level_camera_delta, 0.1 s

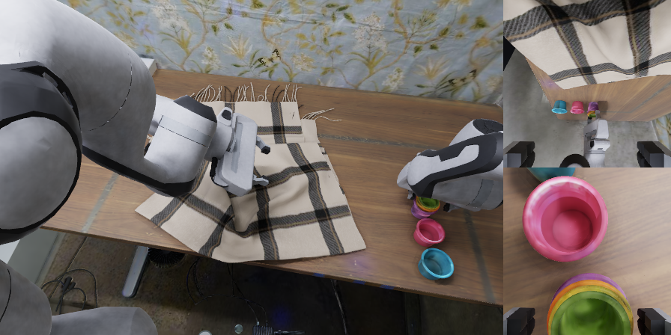R 479 745 450, 0 100 0, -91 0 41, 78. L 30 591 457, 85 53 -7, 8 0 100, 78. Camera 807, 0 80 60, 100 0 0

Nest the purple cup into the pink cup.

R498508500500500500501 L500500500500500500499
